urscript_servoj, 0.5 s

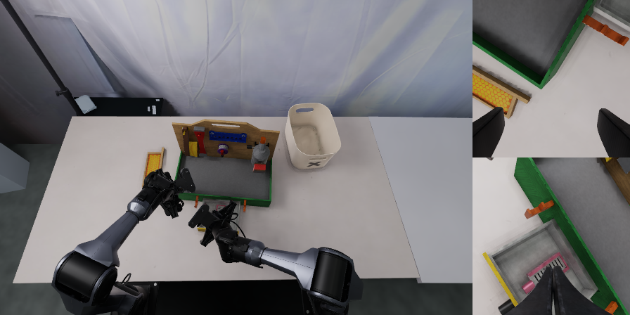R joints 69 104 -62 -51 35 50, 246 51 122, 60 22 -77, 70 -61 37, 0. L joints -23 93 -59 13 51 37, 315 205 130, 26 10 -96, -89 -37 -28, 86. Camera -7 -1 988, 48 -3 -88, -2 -100 2
servoj([1.2020, 1.8076, -1.0736, -0.8848, 0.6124, 0.8702]) # right
rq_move(255) # right
servoj([-0.4014, 1.6250, -1.0270, 0.2269, 0.8957, 0.6475]) # left
rq_move(34) # left

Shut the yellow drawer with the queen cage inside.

servoj([1.4536, 2.0632, -1.2462, -0.9042, 0.9538, 1.2679]) # right
servoj([-0.2831, 1.6944, -1.1080, 0.1464, 0.9362, 0.5221]) # left
rq_move(29) # left
